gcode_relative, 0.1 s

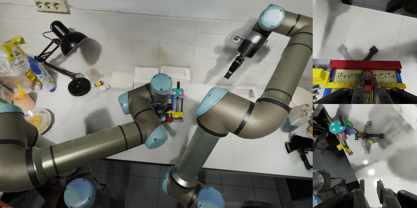R 535 -360 399, -38 39 -84, 71 -46 -54, 24. L 382 -30 265, 21 4 -98, -13 99 1, 14. Camera -96 -38 1053, 56 2 -83, 6 -100 2

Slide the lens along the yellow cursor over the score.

T1 G91 G1 X0.0 Y0.0 Z0.0 A0.0 B0.0 C0.0 S23.5
T2 G91 G1 X0.4 Y-0.8 Z0.3 A0.0 B0.0 C0.0 S0.4
